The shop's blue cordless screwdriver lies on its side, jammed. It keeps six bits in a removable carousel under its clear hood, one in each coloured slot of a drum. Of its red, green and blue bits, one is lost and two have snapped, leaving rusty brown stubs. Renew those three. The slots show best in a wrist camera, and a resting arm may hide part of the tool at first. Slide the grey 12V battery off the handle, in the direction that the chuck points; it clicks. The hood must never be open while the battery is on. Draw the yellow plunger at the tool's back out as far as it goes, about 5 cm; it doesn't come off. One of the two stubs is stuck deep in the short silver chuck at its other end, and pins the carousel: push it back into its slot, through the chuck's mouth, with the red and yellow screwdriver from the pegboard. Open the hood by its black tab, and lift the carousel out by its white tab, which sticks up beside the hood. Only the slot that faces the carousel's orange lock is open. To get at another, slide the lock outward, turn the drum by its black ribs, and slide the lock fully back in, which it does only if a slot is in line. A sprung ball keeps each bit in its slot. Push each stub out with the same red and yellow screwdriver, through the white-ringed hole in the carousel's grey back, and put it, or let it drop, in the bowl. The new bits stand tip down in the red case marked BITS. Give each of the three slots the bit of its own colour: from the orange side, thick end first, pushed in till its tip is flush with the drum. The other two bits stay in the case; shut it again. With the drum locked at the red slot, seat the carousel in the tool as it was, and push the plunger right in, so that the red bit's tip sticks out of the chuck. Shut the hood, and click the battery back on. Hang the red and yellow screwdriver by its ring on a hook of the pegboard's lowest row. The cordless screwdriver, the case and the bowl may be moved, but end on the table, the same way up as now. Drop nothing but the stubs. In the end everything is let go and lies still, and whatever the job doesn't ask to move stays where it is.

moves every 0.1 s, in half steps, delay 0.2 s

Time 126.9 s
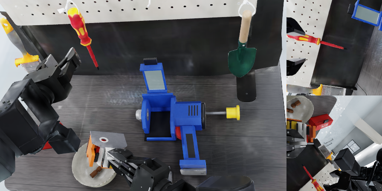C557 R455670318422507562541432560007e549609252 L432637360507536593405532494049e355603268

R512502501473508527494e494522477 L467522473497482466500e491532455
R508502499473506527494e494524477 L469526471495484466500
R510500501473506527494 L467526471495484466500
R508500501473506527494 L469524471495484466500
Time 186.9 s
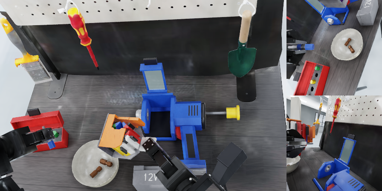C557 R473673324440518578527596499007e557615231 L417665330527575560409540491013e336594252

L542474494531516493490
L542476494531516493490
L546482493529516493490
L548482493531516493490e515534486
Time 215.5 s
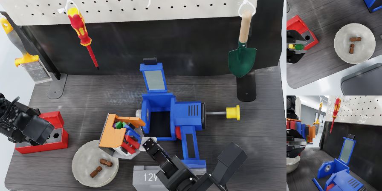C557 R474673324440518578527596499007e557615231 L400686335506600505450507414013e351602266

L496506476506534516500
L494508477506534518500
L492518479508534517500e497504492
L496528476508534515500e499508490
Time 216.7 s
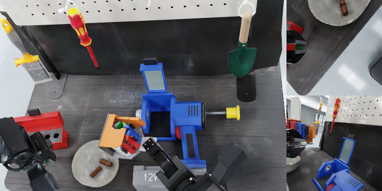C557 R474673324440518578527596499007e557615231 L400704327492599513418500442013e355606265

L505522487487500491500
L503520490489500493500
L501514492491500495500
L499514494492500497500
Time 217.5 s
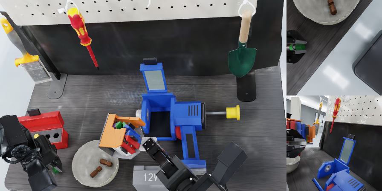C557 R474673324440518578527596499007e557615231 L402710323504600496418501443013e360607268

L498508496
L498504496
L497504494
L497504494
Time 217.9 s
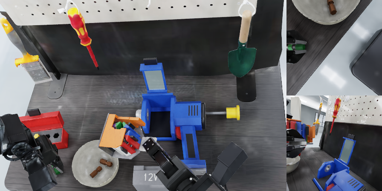C557 R474673324440518578527596499007e557615231 L402711323505600495418501442013e362607269

L498504496
L498504496
L497504494
L497504494
L498504496
L498504496
L497504494
L497504494
L498504496498500500514
L498504496498500500512
L498504496500500500508
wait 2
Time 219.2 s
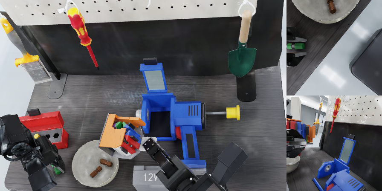C557 R474673324440518578527596499007e557615231 L402711323505600494418501442024e362607269

L496502498
L496502498
L493496507
L489490515
L485494530
L482500540500502500500
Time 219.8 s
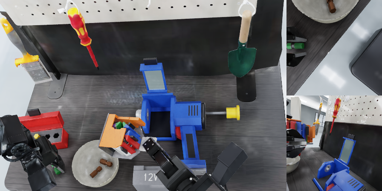C557 R474673324440518578527596499007e557615231 L401711324505600494418500443024e363607270

L491504527
L497504512
L502508500
L500508500
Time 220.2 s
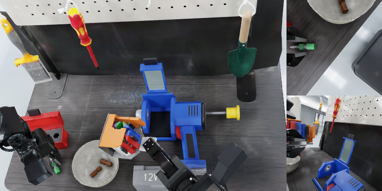C557 R474673324440518578527596499007e557615231 L399712328505600494418500443024e366606273

L502504500500500500476
L502500502500500500476
L502500502500500500488
L502500500500500500488
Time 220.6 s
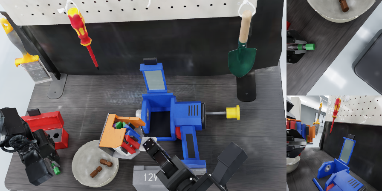C557 R474673324440518578527596499007e557615231 L399712328505600494418500443013e366606273

L502500500500500500488
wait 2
L502476500
L502450500
L500438504
L500438504
L503462506
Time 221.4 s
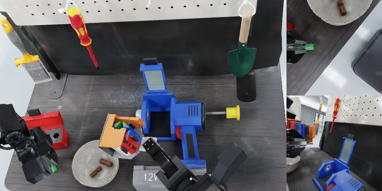C557 R474673324440518578527596499007e557615231 L399705328504600493418500443013e362605272

L503484506
L502496502
hold
hold
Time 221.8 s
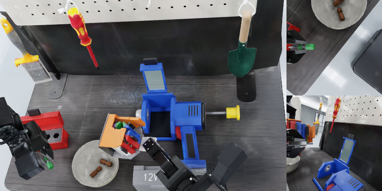C557 R474673324440518578527596499007e557615231 L399700328505600494418500443013e357602270

hold
L512474503516508496490
L522450504530514495490
L528440495533516493490
L529442493533516493490
L527442493533516493490
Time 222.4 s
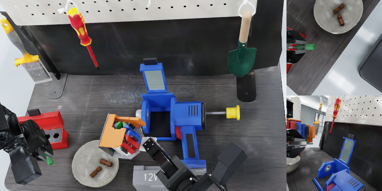C557 R474673324440518578527596499007e557615231 L403692329508599511414512450013e350600266

L530442495533518493490
L528442495534518495490
L528442495533516493490
L530446495531516493490
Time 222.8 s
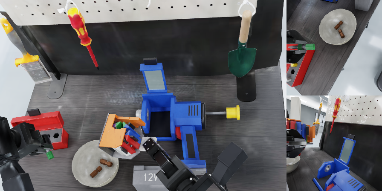C557 R474673324440518578527596499007e557615231 L408680330515593535410527467013e341595259

L530450495532516495490
L534454495533516493490
L535460492533516493490
L535466492532516495490
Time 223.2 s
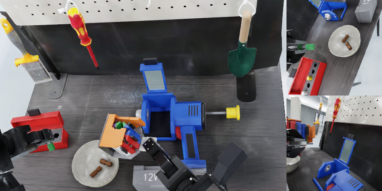C557 R474673324440518578527596499007e557615231 L415668330525580555409538486013e337593254

L537468492532516495490
L540472494531516493490
L542476494529516493490
L544478496532516495490
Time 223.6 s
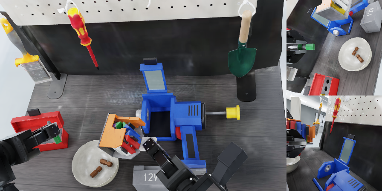C557 R474673324440518578527596499007e557615231 L423660331535562570410543507013e336594251

L546480495531516493490e513534487
L546488495531516493490e517538486
L544486500531514493490
L546488499532514495490
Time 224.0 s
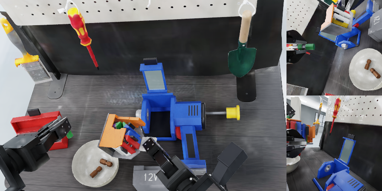C557 R474673324440518578527596499007e557615231 L432654331547541579414542529013e338599249

L546488499532516495490
L546490497531516493490
L546490499532514495490
L548492499532516495490
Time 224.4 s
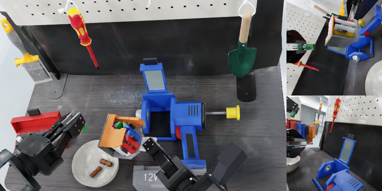C557 R474673324440518578527596499007e557615231 L442649331557518580421537549013e343606249

L546488501531516493490
L524496502518508496490
L524502500514506499490
L530498499520510498490
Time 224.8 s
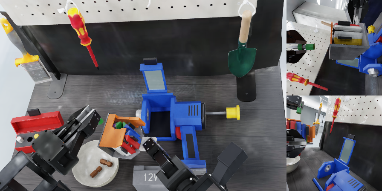C557 R474673324440518578527596499007e557615231 L450647332565500576427528562013e351613250

L532500499520510496490
L516502500512504499490
L508510501
L506514499
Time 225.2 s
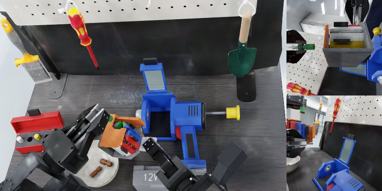C557 R474673324440518578527596499007e557615231 L455646331569489571431521570013e356617251

L508516497
L508514497
L508514497
L508514497502502500490
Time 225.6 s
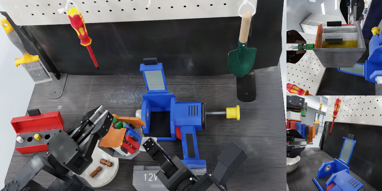C557 R474673324440518578527596499007e557615231 L456649332569489572431521569013e358618251

L506510497
L504506498
hold
hold
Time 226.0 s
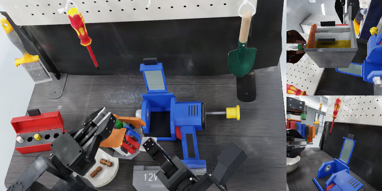C557 R474673324440518578527596499007e557615231 L456651332569488571431521570013e360620251

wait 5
L500508500502500504490
L500514498505500508490
L498510500
L500508502
L502512502
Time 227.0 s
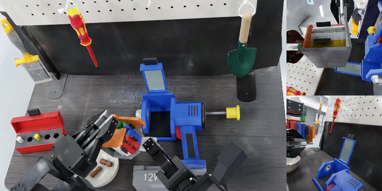C557 R474673324440518578527596499007e557615231 L457653331570489571431517571013e361620251

L504510500
L504512500
L502512500
L502510500
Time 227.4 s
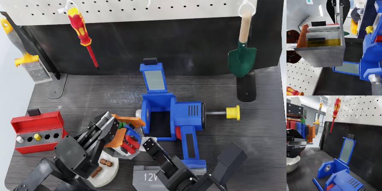C557 R474673324440518578527596499007e557615231 L457655331570489571431517571013e362621251

L500506502
L500502502
hold
hold
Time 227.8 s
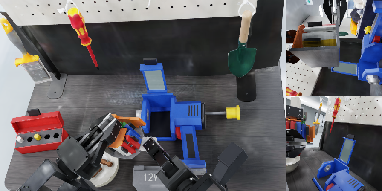C557 R474673324440518578527596499007e557615231 L458656331570489571431517571013e363622251

hold
L498500502498500500514
L498500500498500500510
L498500500500500500507
hold
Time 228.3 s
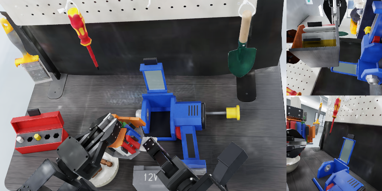C557 R474673324440518578527596499007e557615231 L458656331570489571431517571021e363622251

hold
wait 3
L496486502486492497500
L492472505473484495500
L494464501469484491500
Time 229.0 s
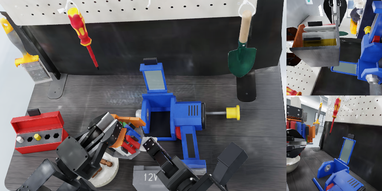C557 R474673324440518578527596499007e557615231 L457656332568493573429521567021e361620251

L496468502469484491500
L498476502471484491500
L500486504469482491500
L500494504469482493500
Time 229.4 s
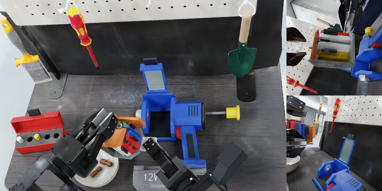C557 R474673324440518578527596499007e557615231 L456651332558507581423540551021e356617250

L502492502471484493500
L500492504469484491500
L502490504469484491500
L504488504471482491500
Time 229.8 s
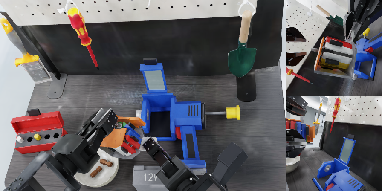C557 R474673324440518578527596499007e557615231 L456652332547526584420554528021e356617251

L504490504469482491500
L504492504469484491500
L503488506471484493500
L505490506471482493500e524514504
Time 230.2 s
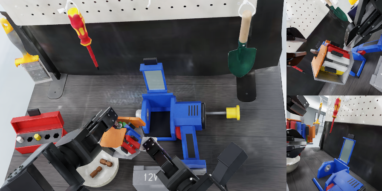C557 R474673324440518578527596499007e557615231 L456652333538544582422562503021e359618253

L505490506471482491500e526514503
L502494502469482489500
L502494504469482491500
L505492506469482491500
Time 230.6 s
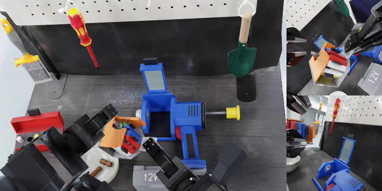C557 R474673324440518578527596499007e557615231 L456652333530561574426564478021e363620254

L503492508469482491500
L501494508471482493500
L503494508471482493500
L503498506469482491500
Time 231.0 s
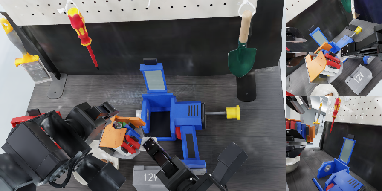C557 R474673324440518578527596499007e557615231 L456652333524575561434559453021e370621257

L503496508469482491500
L501496506469482491500
L503496506471482491500
L503498508469482493500
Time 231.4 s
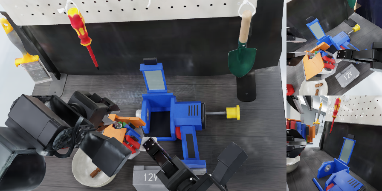C557 R474673324440518578527596499007e557615231 L457652333523587544445549432021e377622261

L503498506469482493500
L503496508469480491500
L503498506469480491500
L503496506469482493500e517478534
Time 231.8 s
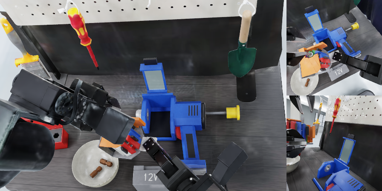C557 R474673324440518578527596499007e557615231 L457653333523594525458533416021e383621265

L503496506469482493500e510470539
L501500508473484495500
L505508506477486494500
L504508504480488496500
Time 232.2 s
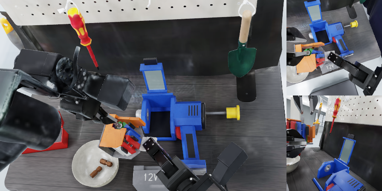C557 R474673324440518578527596499007e557615231 L458653333526596506471514405021e387618270

L502502502490494497500e496482520
Le487484515
L494498505
hold
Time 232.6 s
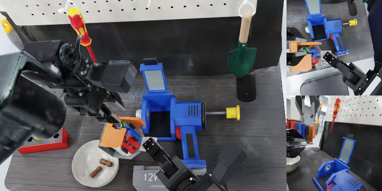C557 R474673324440518578527596499007e557615231 L459654334528596499476506403021e389616273

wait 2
L496500500498500502500
L496502500
L500512500
L506520499e489484515
